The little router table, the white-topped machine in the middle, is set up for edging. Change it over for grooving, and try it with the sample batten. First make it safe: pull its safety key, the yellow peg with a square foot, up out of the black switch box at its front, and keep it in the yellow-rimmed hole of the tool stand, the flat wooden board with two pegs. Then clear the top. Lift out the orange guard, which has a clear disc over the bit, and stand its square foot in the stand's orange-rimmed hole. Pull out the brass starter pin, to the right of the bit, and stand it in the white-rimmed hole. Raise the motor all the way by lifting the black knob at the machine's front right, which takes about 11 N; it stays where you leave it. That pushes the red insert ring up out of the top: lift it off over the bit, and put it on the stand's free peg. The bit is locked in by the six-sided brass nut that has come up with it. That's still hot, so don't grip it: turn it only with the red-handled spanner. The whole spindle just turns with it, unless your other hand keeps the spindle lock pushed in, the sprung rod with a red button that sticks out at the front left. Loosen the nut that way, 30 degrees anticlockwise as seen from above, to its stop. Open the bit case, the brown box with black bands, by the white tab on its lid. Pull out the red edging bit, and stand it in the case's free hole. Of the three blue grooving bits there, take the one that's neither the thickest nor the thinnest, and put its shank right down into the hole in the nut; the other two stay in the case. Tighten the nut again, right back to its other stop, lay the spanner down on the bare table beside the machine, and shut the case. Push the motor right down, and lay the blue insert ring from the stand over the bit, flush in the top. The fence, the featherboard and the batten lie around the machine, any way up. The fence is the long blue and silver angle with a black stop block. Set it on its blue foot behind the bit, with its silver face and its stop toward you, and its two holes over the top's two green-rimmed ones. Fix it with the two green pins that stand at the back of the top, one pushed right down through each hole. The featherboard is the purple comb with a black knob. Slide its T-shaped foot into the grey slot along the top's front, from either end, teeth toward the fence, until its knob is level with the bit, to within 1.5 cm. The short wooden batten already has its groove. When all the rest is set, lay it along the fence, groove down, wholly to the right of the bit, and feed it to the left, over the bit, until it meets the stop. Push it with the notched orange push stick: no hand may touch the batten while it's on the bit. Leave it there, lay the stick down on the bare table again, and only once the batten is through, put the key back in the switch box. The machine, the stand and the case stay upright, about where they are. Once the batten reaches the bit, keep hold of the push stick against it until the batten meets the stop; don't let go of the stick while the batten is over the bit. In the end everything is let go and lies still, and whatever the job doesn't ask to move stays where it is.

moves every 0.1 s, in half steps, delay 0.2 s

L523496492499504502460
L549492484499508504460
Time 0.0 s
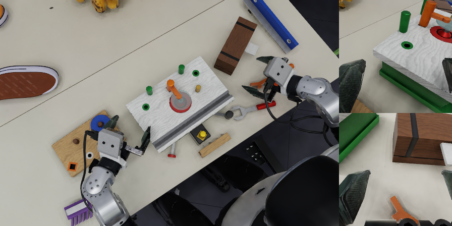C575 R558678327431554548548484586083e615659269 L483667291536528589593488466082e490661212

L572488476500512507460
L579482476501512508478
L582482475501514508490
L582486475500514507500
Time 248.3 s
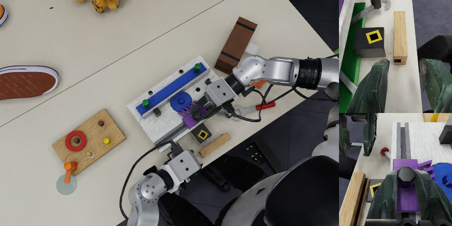C575 R518667291430550449441499580018e594635304 L523677268568555547557500418033e486651202

R496502495
R498500496
R498500496
hold
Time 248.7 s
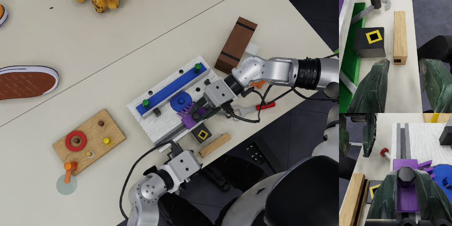C575 R518667291430550449441499580018e594636304 L523677268568555547557500418033e486651202

R500502497500500500521
R500500497500500500521
R500500500500500500517
hold
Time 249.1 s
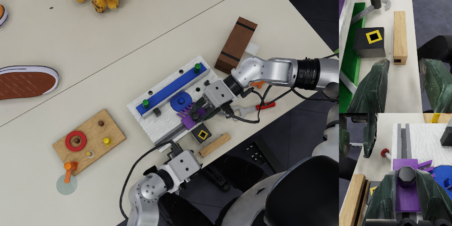C575 R517667291430550449440499580035e594636304 L523677268568555547557500418033e486651202

hold
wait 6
R506482505 L510512507
R513468509 L515524513
R514462508 L518530516
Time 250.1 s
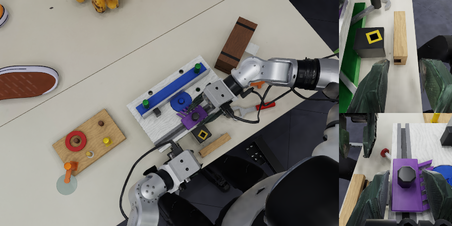C575 R517667291430551449441499580037e594635304 L523677268569555547557500418033e486651203

R510466503 L513528512498500503500
R510472503 L512522511
R510476503499498502500 L510518510
R508478503 L509516509
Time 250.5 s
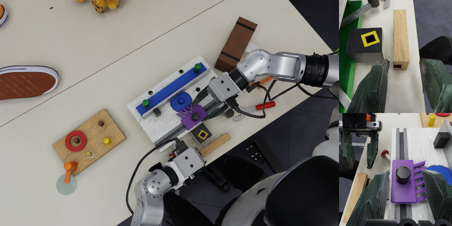C575 R520662293430551450441499581037e596632304 L526681271569555547556500417033e487654205

R506478502 L509514509
R506478502 L509514509
R508480503 L509512509
R506484502 L508510506
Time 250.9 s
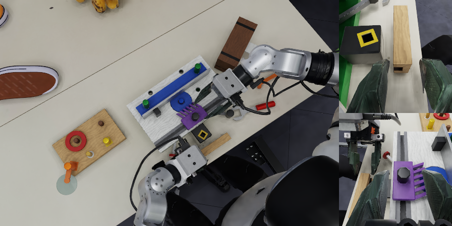C575 R521659294430550449440498580037e597631304 L527684272569556546556499417033e488656206

R503488500 L505504504
R500494500 L502500504
R500496500 L502498504
R500496500
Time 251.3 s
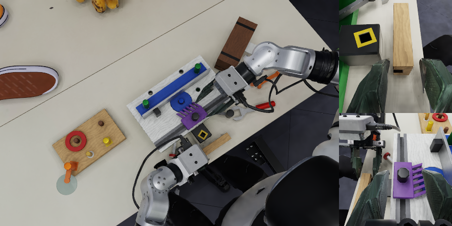C575 R522657294430550449440498580037e598630303 L528685272568556546557499418033e489657207

R500496500
hold
hold
hold
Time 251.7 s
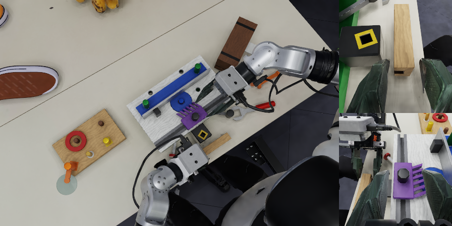C575 R522657294430550449440499580037e598630303 L528685273568556546556500417033e488657207

hold
L500500500499500502468
L500500500499500502468
L501500498500500500481
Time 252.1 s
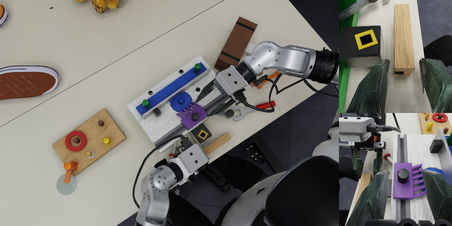C575 R522657294430550449440499580037e598629303 L528685273568556546556500417027e488657208

L501500498500500500482
L500500500500500500482
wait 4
R501494506513496507518
R502490514526492512518
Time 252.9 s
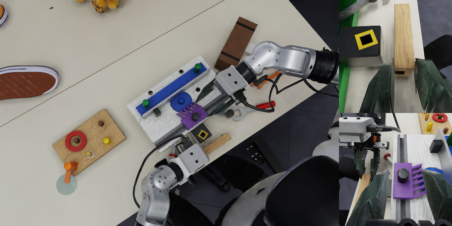C575 R522657294430550449440499580038e598629303 L528685273568557546556500417020e488657208

R503488520538488515510 L500492500
R503488520541486515500 L500484500
R500486520542486513500 L500466500
R500486520542486513500 L500450500
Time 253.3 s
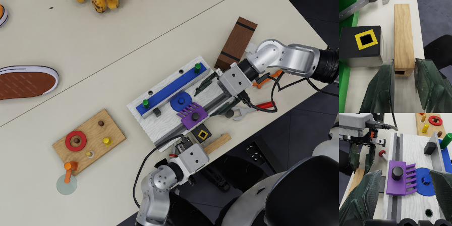C575 R522655296429552453437484576055e599628303 L528685273568557546556500417020e488657208

R502488518538488513500 L498432489495494489490
R504490518535488513500 L496422478489488477490
R502492514527490510500 L495430476488488476490
R501492516530490509500 L492430480486486472490
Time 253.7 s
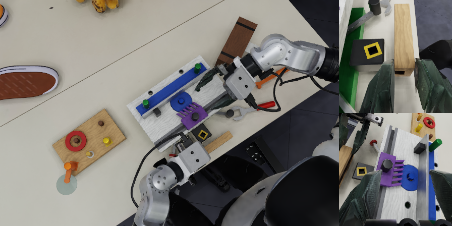C575 R523652299428557460434463565055e600627302 L528676272568556547558498419020e486655209

R503492517533490509500 L486424482485482469490
R501494516526492509500 L489440487489486475490
R501490516529492511500 L476446502487486473490
R500488520533490512500 L463448517485484469490
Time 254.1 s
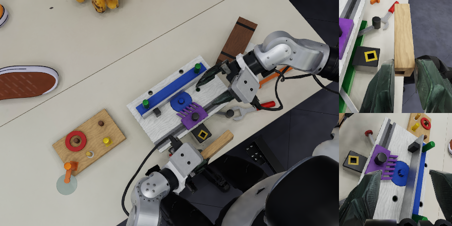C575 R523651301427559465432449553055e601626302 L526664269572549549564482425020e485652208

R502488521538490513500 L447454538481480464490
R502490521535490513500 L443466548481480464490
R503492517527492510500 L453478545484484471490
R503492517526492509500 L462488546484486471490
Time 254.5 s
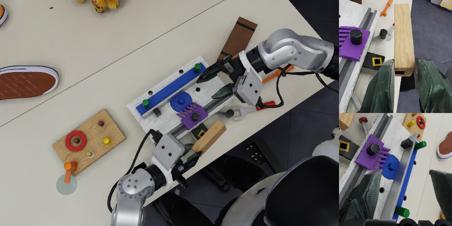C575 R523648303425560471434435538055e601625301 L520656273574541553566466433020e483650211

R503492517524494508500 L468492548486488472490
R503494517524494508500 L469494549488488476490
R502498511516496505500 L474498536490490483490
R501502508509498501500 L481500530492490487490
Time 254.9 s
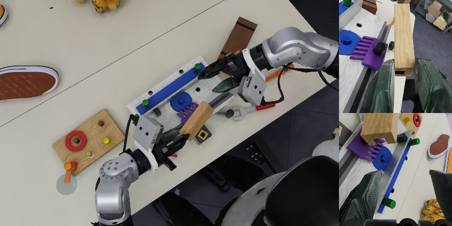C575 R524646305423559476436427524055e602624301 L513653282576534555564451442020e482649218

R503502507 L486500527494492488490
R501502506 L487498528495494489490
R501504506 L488498523496494492490
R501504506 L490496520497496493490
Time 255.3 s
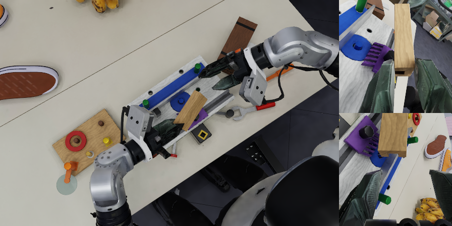C575 R524646306423559478437425519055e602624301 L511653287576530557563443447020e482649223

R502504504 L492496519497496493490
R500504500 L492496519497496493490
L494494518499496492490
L495494514
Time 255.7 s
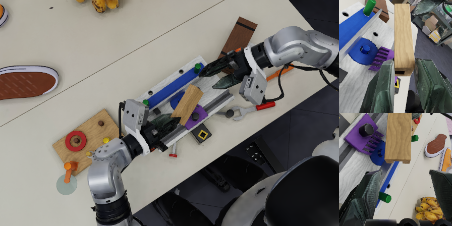C575 R524646307423560479437425519055e602624301 L509654290575529559562439451020e482648225

L497494508
L498492503
L498490503
L499490504
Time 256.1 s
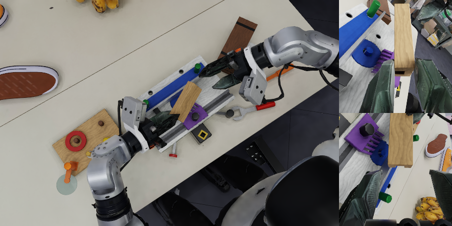C575 R524646307423560479437425518055e602624301 L509655292575528559561436453020e482648227

L499490504
L499494502
L500494500
L500496500
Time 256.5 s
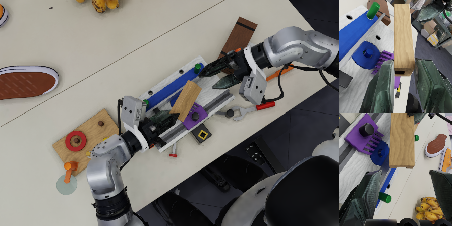C575 R524646307423560479437425519055e602625301 L508654292575528559561437452020e482648227

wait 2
R487512498500500503500
R476520495
R474524496
R480522498502502501500
R482516497
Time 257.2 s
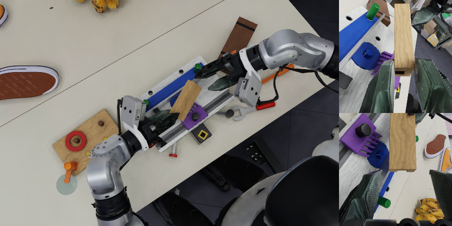C575 R521648306422558479438424519055e601626302 L508654292575528560561437452020e482648227

R486514499
R487512498500500500500
R487510498
R488510499500500503500
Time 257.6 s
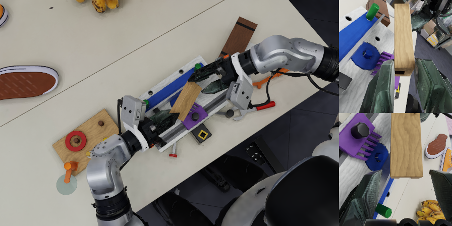C575 R518652305421558479438424519055e598629303 L509654292576527560561437452020e482648227

R487508501
R492504501
R496502502
hold
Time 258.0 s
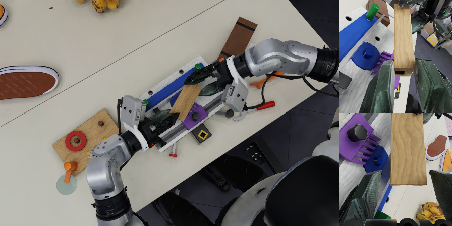C575 R516653305421557478439423519055e597630303 L508654292576527560561437452020e482648227

hold
hold
hold
R499496502
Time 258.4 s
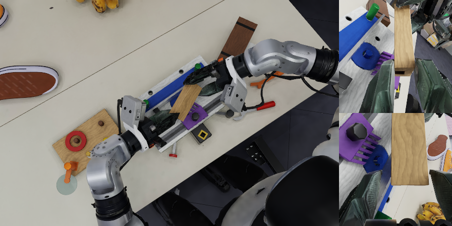C575 R516654305421557479439423519055e597630304 L508654292575527560561437452020e482648227

R496492502
R497494500
hold
R500500500500500500460
R500500500500500500460
R502500501500500500460
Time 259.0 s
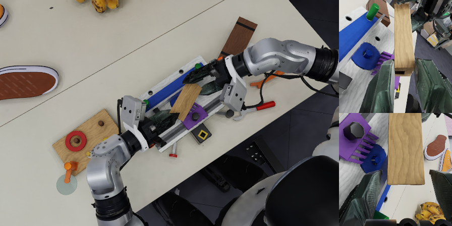C575 R515653305421557479439423519048e596630304 L508654292575527560561437452020e482648227

R500498500500500500465
R500498500500500500465
R500498500500500500465
hold
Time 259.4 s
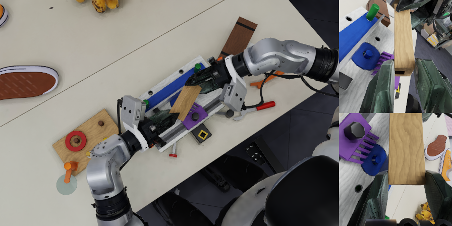C575 R515653305421557479439423519036e596630304 L508653292575527560561437452020e482648227

hold
hold
hold
L500500500500500500520
L500500500500500500520
L500500500500500500516
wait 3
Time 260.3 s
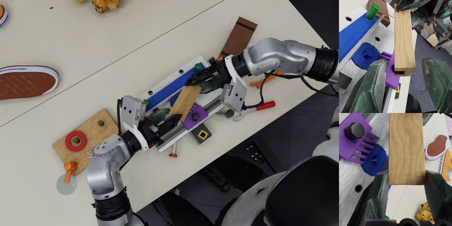C575 R515653305421557479439423518036e596630304 L508653292576527560561437452038e482648227

hold
L481494486
L462486470
L443490463505492511500
L441500465509488521500
R511502508489506492490 L448510472516484529500
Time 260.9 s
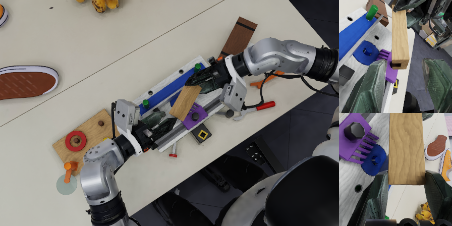C575 R515653305421557479439423518036e596630304 L505651289576527560561437451038e481646224

R523502516479512485490 L457510481520482534500
R534506525471518479490 L461512486520480537500
R538510525469520478490 L458510487522478538500
R540512527469520478490 L457510488522476538500
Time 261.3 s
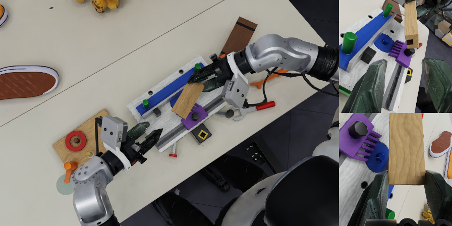C575 R518653307423560478436428527036e597629304 L497653284565532568573451453038e481645215

R540512527470520476490 L454508489522476538500
R540516527469518475490 L454506489522478541500
R540518527469518475490 L453506486522478541500
R538520525466520475490 L453508486522476541500
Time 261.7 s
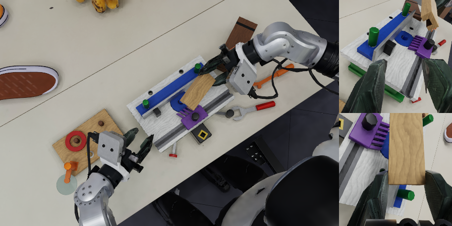C575 R524654312429566476432443546036e599627303 L490656281549535580587471459038e483648206

R535522523468520477490 L453508486521476540500
R532526521468520477490 L469502492514484528500
R532530518469520475490 L481498496508492516500
R523532512469518475490 L490500497503496507500
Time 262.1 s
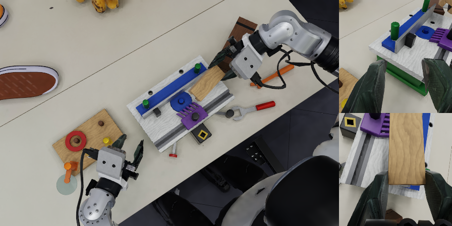C575 R530657317435571471431463563036e598627303 L484658279532534589595494468038e487650199

R517534507472516477490 L492506497
R510532503478512482490 L492508497
R509528501483510485490 L494508498
R504524501487508488490 L495506496
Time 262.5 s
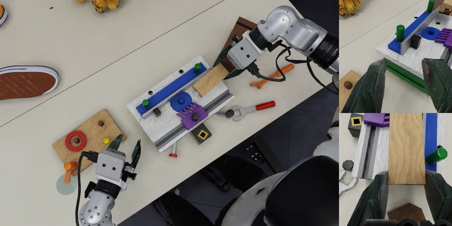C575 R534662319442574465436485575036e596628304 L483657279529532590595499470038e488651198

R501522498487506491490 L497504498
R501522498487506491490
R504522498488506489490
R504520498490506490490
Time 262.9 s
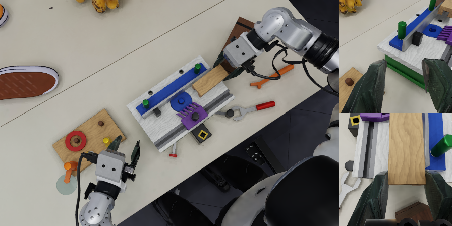C575 R534665319444574463439493579036e594629305 L482658278528533590596499471038e488651197

R504514498495504494490
R502508497
R501506496
R502506497
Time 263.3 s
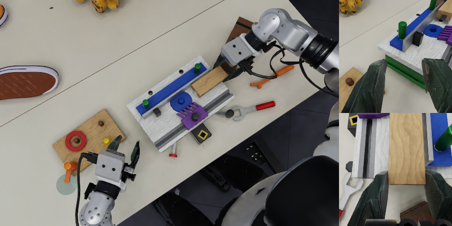C575 R534667320445574462441498581036e593630305 L482658278528533590596499471038e488651197

R502506497
R502506497
R501504498
hold
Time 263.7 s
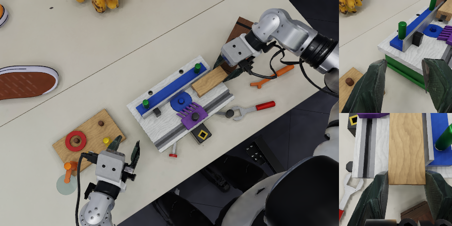C575 R534667320446575462441499581036e593630305 L482658278528533590596499471038e488651197

hold
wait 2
R499506502
R499510504
R500512507
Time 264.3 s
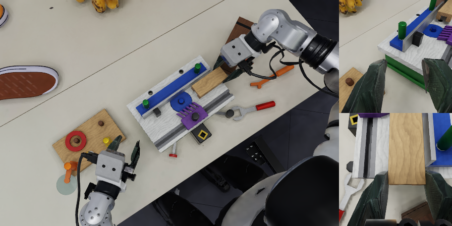C575 R534668319446575461441499581036e593630305 L482658278528533590596499471038e488651197

R503512507
R503508507
R501506506
R501506506
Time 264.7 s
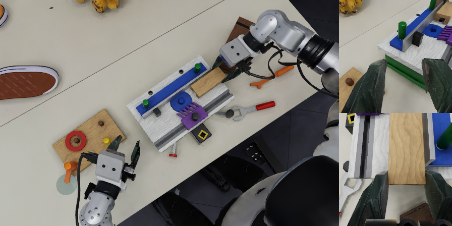C575 R534669320446574461441499580036e592631305 L482658278528533590596499471038e488651197

R502504504
R500502503
hold
hold
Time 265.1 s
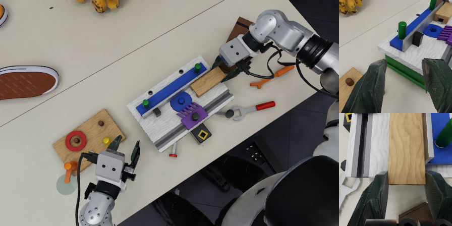C575 R534670320446574461441499581036e592631305 L482658278528533590596499471038e488651197

R500500503500500500515
R502500501500500500515
R500500500500500500513
hold
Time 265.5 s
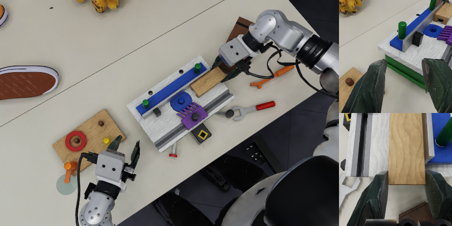C575 R534670320446574461441500581042e591631305 L482658278528533590596499471038e488651197

hold
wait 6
R511478508
R521456515
R544452524501510508492
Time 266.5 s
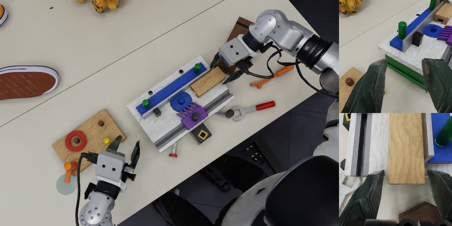C575 R534670321446575461441500581049e592631305 L482658278528533590596499471038e488651197

R557460527499520514492
R543474516499516512495
R530496507500518517500
R536522504500526520500
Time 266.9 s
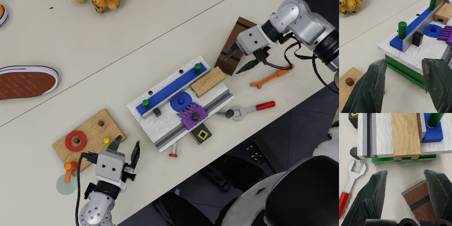C575 R543664325442574466448498585042e598628303 L482658278528533590596499471038e488651197

R554532507500532520500
R551524508503530520500
R540516509503524517500
R545518510501518508500
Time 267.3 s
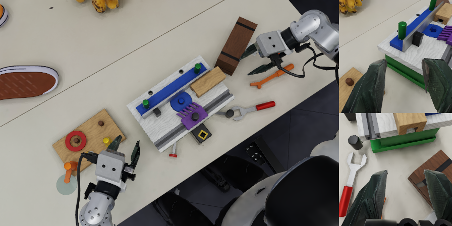C575 R553669326432570477463495593042e607627298 L482658278528533590596499471038e488651197

R555520513502516501500
R571528517499518494500
R575528515498516489500
R573524516498512486500
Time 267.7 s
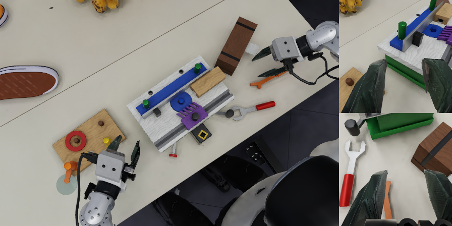C575 R563674328429569486474493596042e611625294 L482658278528533590596499471038e488651197

R567522514498510486500
R558520512497508488500
R540516507497506490500
R535514503497504490500
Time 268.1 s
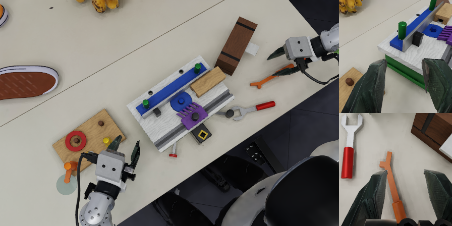C575 R573677330432573489478495598042e612625293 L482658278528533590596499471038e488651197

R534516500497504490500
R535516503497504490500
R532516501496504492500
R530514502496504492500
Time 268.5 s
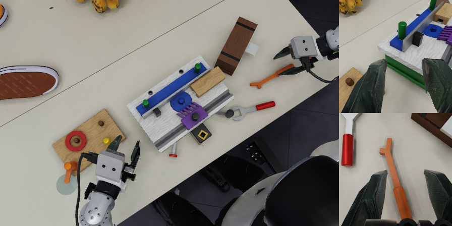C575 R577678331435575489480496598042e612626294 L482658278528533590596499471038e488651197

R529512501497504493500
R529512501499504492500
R526510502499504492500
R523510499497504493500
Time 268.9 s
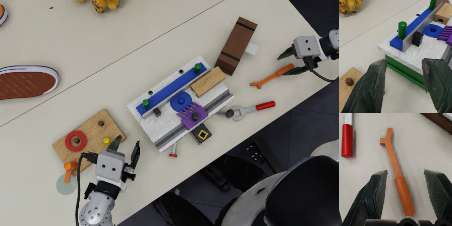C575 R580679332437577489481498598042e612627294 L482658278528533590596499471038e488651197

R516508499
R511508498
R511508498
R511508498
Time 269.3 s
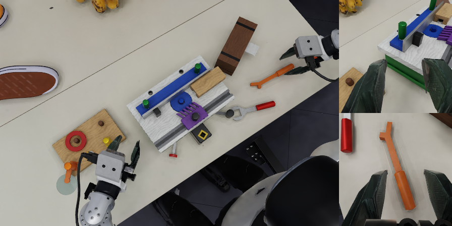C575 R582680332438578490481498598042e612627294 L482658278528533590596499471038e488651197

R511506498
R510506497
R507504497
hold
